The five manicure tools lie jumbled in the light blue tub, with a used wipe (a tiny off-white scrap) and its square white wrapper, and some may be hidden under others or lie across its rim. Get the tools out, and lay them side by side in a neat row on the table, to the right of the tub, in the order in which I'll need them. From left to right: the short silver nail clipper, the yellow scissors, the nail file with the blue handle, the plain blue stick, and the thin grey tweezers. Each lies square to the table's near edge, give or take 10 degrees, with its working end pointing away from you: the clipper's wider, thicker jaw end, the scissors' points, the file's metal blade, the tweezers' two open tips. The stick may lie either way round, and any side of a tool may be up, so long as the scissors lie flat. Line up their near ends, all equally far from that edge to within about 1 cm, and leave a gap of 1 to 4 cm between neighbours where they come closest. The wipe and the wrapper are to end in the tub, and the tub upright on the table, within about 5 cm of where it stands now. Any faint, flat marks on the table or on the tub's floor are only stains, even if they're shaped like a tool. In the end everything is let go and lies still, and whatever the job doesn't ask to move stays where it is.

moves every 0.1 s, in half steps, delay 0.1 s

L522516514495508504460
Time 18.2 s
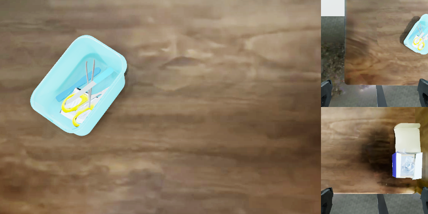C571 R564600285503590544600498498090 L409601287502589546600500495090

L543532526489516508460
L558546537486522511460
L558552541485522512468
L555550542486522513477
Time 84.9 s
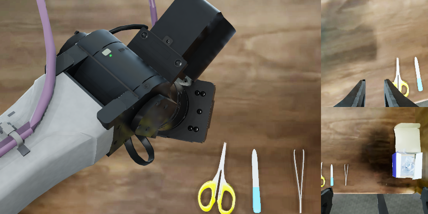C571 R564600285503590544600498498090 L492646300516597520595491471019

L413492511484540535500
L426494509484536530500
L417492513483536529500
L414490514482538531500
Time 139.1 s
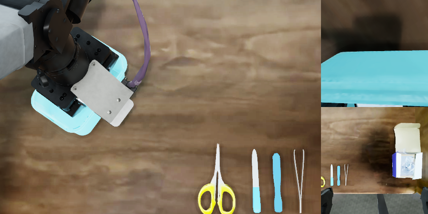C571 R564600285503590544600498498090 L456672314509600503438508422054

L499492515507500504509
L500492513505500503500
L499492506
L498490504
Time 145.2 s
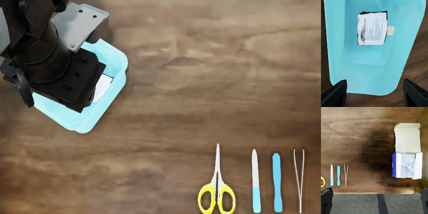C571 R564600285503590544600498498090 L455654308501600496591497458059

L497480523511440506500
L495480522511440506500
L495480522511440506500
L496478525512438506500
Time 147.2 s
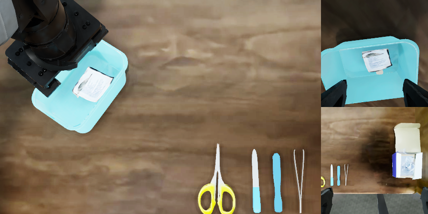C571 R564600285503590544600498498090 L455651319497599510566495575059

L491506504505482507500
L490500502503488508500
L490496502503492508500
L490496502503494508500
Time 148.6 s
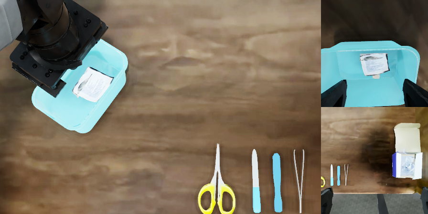C571 R564600285503590544600498498090 L454653320495599511560494580059

L497540501505486516500
L496550503503488515500
L493542505503490511500
L491532509503492506500
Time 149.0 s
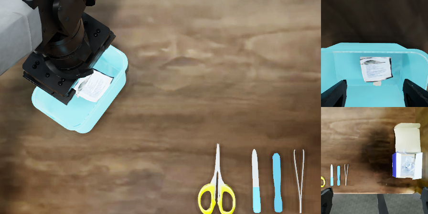C571 R564600285503590544600498498090 L455659319489599510557497582059

L494524508505492503500
L495524506504494502500
L493524505501494503500
L493520505
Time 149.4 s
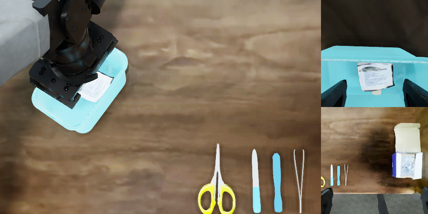C571 R564600285503590544600498498090 L455664320489599511555497583059

L494518503
L495516502
L493518501
L493518501
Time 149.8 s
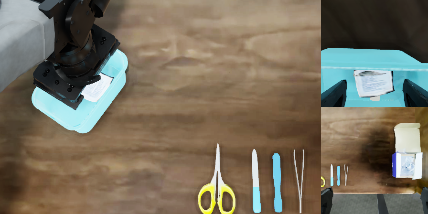C571 R564600285503590544600498498090 L455666320489599511555497583059

L493512501
L493506501
L493502501
L492502498
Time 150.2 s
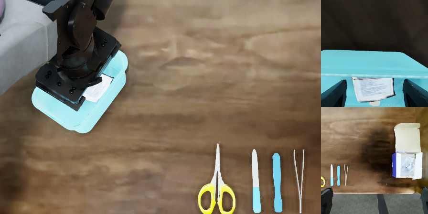C571 R564600285503590544600498498090 L455668321489599511555497583059

L492502498
L492502498
L494500499
L494500499
L494500499
L494500499
L494500499
L492500498
L492500498
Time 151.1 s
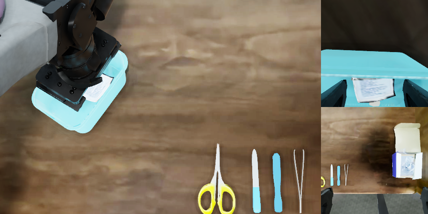C571 R564600285503590544600498498090 L455668320489599511554497584059

L494500499
L495500497
L495500497
L496500498
L496500498
L495500497
L494500499
L494500499
L495500497
L496500498
L496508500
L494516499
L493524501
L493524501
L495518504
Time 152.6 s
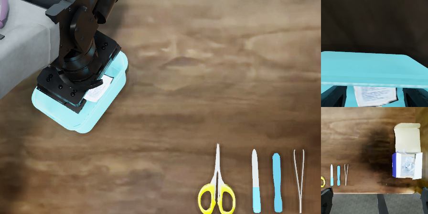C571 R564600285503590544600498498090 L455671320488599510554498584059

L495514506
L495514506
L494518503
L494512503
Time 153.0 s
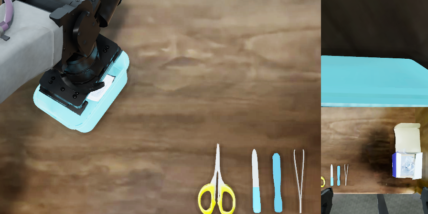C571 R564600285503590544600498498090 L455673320488599511554497584059

L494506503
L494506503
L494506503
L494506503
L494506503
L494506503
L494506503
L494506503
L495506502
L494506499
L494506499
L494506499
L494506499
L494506499
L492506498496500503500
L491506495493500505500
L491506495493500505500
L492506498495500504500
L494506499496500503495
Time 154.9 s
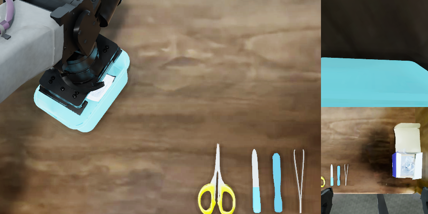C571 R564600285503590544600498498090 L454673320488599510554498584059

L496508498496500503495
L496506500496500503490
L497506501499500502490
L499506502499500502490
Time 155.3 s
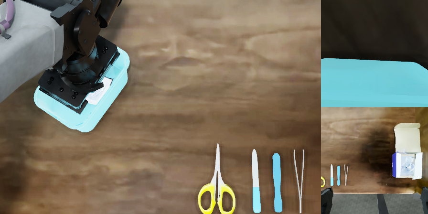C571 R564600285503590544600498498090 L454673320487599509554499584052

L499506502499500502490
L503500504498500499495
L508492506499500497495
L508486506499500497495
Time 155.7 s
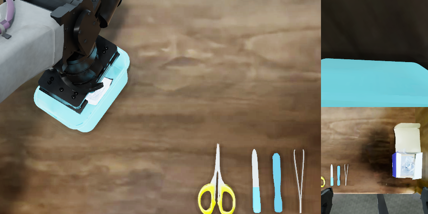C571 R564600285503590544600498498090 L454673320487599509554500584051

L506480505499500497505
L507474504
L508468502
L508464502
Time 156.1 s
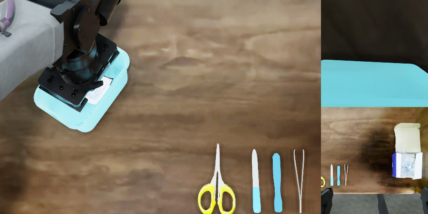C571 R564600285503590544600498498090 L454673321486599509554500584051

L509458500
L509442500
L507428499
L507406499500502500500
